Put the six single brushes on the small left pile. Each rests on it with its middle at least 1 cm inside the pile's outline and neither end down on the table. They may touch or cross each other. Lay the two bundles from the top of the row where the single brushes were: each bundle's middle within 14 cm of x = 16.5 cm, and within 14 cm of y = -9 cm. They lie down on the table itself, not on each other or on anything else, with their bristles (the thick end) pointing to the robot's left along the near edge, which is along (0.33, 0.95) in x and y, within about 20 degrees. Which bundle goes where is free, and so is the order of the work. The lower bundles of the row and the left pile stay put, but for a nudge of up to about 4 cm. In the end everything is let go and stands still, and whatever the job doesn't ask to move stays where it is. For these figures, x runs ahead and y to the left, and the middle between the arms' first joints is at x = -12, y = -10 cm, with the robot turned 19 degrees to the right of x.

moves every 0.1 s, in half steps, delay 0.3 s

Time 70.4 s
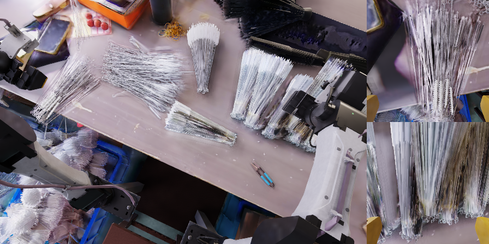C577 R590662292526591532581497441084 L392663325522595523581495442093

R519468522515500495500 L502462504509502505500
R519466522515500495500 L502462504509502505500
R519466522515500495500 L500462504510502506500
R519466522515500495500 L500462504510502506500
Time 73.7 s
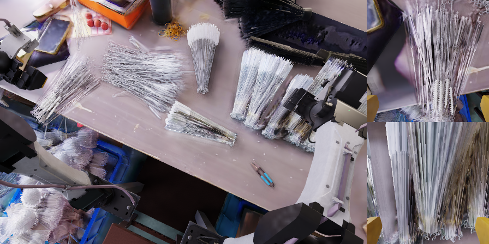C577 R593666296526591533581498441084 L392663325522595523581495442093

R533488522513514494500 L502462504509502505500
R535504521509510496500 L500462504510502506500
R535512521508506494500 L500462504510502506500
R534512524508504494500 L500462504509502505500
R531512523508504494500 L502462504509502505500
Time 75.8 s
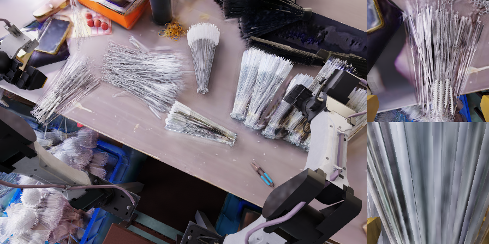C577 R601682305529589535577500436084 L392663325522595523581495442093

R516494506 L502462504509502505500
R516496506 L500462504510502506500
R516496506 L500462504510502506500
R516494506 L502462504509502505500
R515494504 L502462504509502505500
R515494504 L500462504510502506500
R515494504 L500462504510502506500
R515494504 L502462504509502505500
R515494504 L502462504509502505500
R513496505 L500462504510502506500
R512496503 L500462504510502506500
R510496502 L502462504509502505500
R509498500 L502462504509502505500
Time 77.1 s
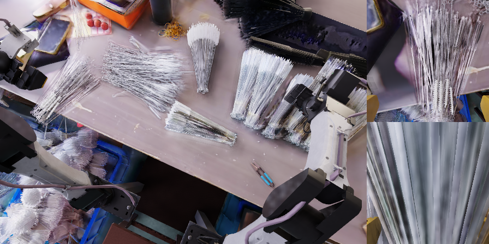C577 R602682305530589536577500436084 L392663325522595523581495442093

R509498500 L500462504510502506500
R509498500 L500462504510502506500
R509498500 L502462504509502505500
R506498499 L502462504509502505500
R506496499 L500462504510502506500
R506498499 L500462504510502506500
R506498499 L502462504509502505500
R506498499 L502462504509502505500
R506498499 L500462504510502506500
R506498499499500498460 L500462504510502506500
R506498499499500498460 L502462504509502505500
R500506496498500501460 L502462504509502505500
R492508493496498502460 L500462504510502506500
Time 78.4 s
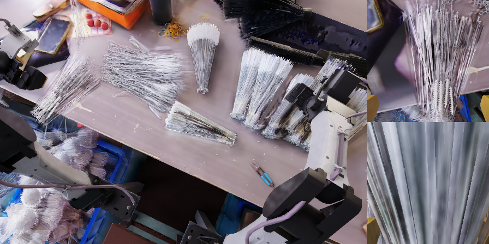C577 R603681306531588537576500435066 L392663325522595523581495442093

R492508493496498500460 L500462504510502506500
R492508493496498500460 L502462504509502505500
R492508493 L502462504509502505500
R492508493 L500462504510502506500
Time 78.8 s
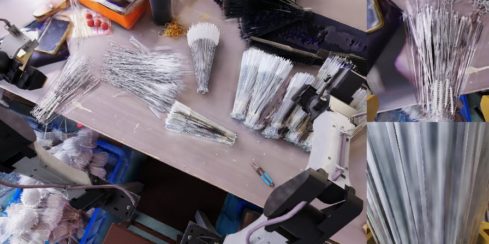C577 R604681307531587538576501435060 L392663325522595523581495442093

R492508493 L500462504510502506500
R492508493 L500462504509502505500
R492508493 L502462504509502505500
R492508493 L500462504510502506500
R492508493 L500462504510502506500
R492508493 L500462504510502506500
R492506493 L502462504509502505500
R492506493 L502464504509502505500
R494506492 L500462504510502506500
R495506494 L500462504510502506500
R492506493 L501462502509502505500
R493506495 L502462504509502505500
R494506492 L502462504509502505500
R494506492 L500462504510502506500
R494506492 L500462504510502506500
R495506494 L500462504510502506500
R493506495 L502462504509502505500
R492506493 L502462504509502505500
R492506493 L502464504509502505500
R494506492 L500462504510502506500
R494506492 L500462504510502506500
R494506492 L502462504509502505500
R493506495 L502464504509502505500
R493486495 L500462504510502506500
R494464492 L500462504510502506500
R494432492499498498490 L501462502509502505500
R493404495505498496490 L501462502509502505500
R494358496511500490490 L502462504509502505500
R495314498516500488490 L500462504510502506500
R503324510522502485490 L500462504510502506500
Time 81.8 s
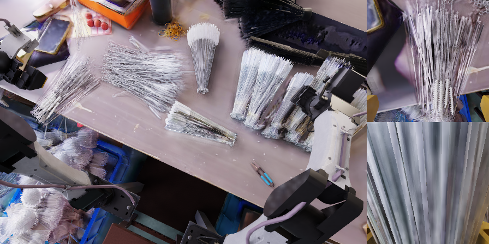C577 R602680303528591532577499436060 L392663325522595523581495442093

R513338527531500481490 L500462504510502506500
R513360527531500481490 L502462504509502505500
R492342515530500483490 L502462504509502505500
R490348516528500484490 L502462504509502505500
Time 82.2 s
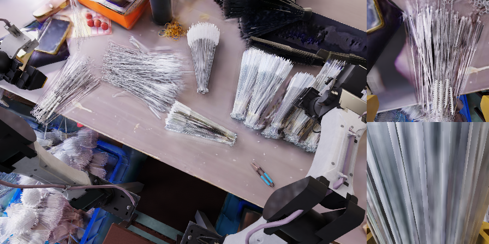C577 R601672301527592528577497436060 L392663325522595523581495442093

R496350520530500483490 L500462504510502506500
R500360529533500482490 L500462504510502506500
R483338519532500483490 L500464504510502506500
R480346518530498483490 L502464504509502505500
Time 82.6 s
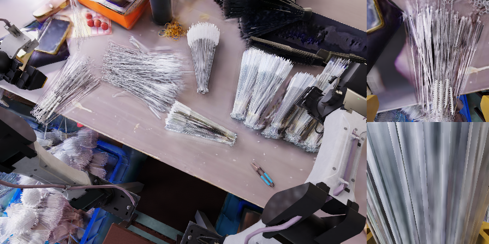C577 R600668299528592528576497435060 L392663325522595523581495442093

R484350521530498483490 L501462502509502505500
R464356522532486489490 L502462504509502505500
R437364512529472495490 L500462504510502506500
R436372511529470495490 L500462504510502506500
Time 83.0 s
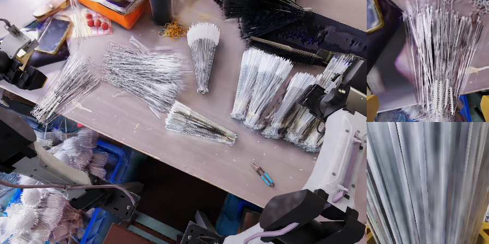C577 R598663299529591529577496436060 L392663325522595523581495442093

R418390510526464499490 L502462504509502505500
R402416505521462501490 L502462504509502505500
R397432503519460502490 L500462504510502506500
R391436504520458504490 L500462504510502506500
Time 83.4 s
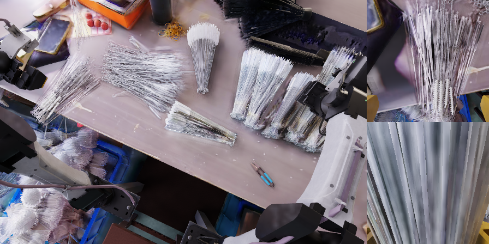C577 R593655299526590535582499443060 L392663325522595523581495442093

R391430504522456505490 L502464504509502505500
R396426506522458505490 L502462504509502505500
R395426508524458504490 L502464504509502505500
R392430505522456505490 L500462504510502506500
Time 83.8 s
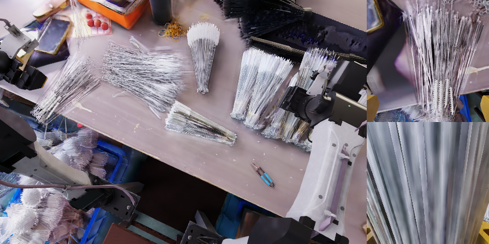C577 R578658296515592536591502458060 L392663325522595523581495442093

R393434503520458506490 L500462504510502506500
R390436502520458508490 L501462502509502505500
R388438498518458509490 L502464504509502505500
R390440497518458509490 L502462504509502505500
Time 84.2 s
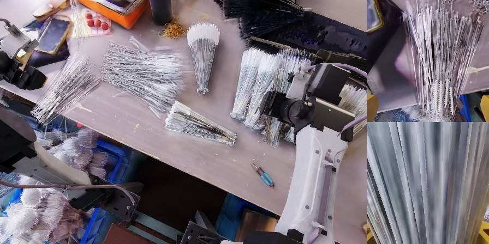C577 R565658295505592538597505475060 L392663325522595523581495442093

R390442497519458511490 L500462504509502505500
R389442496519458511490 L500464504510502506500
R390442493517458512490 L500462504512502506500
R387442492517458512490 L502464504509502505500
